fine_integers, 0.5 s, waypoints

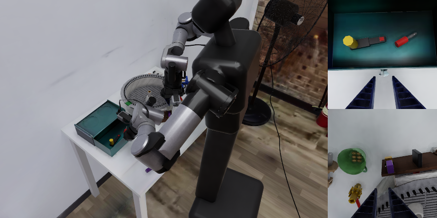R 244 -47 125, -1 -1 -100, 82 57 -1, 21. L 358 208 58, 49 -8 -87, -17 -99 0, 31. Camera -151 858 1044, 31 -65 -70, -90 -44 1
24425,-4687,12513,-14587,-27807,220,2074,35760,20770,5838,29831,-2597,8008,3062

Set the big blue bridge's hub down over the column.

24155,-11427,13760,-18915,-24487,492,2612,34511,21109,7736,29862,-2507,7968,2998
